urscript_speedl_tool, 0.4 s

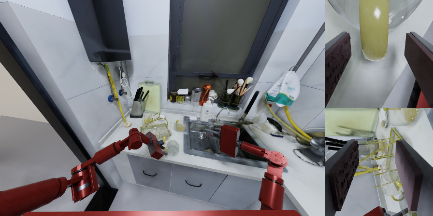R 306 457 455, -57 28 77, 13 96 -25, 30. L 16 596 409, 55 81 21, 36 -1 -93, 43. Base. Camera 844, 0 50 86, 100 0 0

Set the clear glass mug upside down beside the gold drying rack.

speedl(in_tool([0.000, 0.000, 0.000, 0.00, 0.00, 0.00]), a=5) # right
rq_move(174) # right
speedl(in_tool([0.043, -0.008, -0.127, -0.01, -0.10, 0.02]), a=5) # left
rq_move(139) # left
set_base([0.000, 0.000, 0.000])
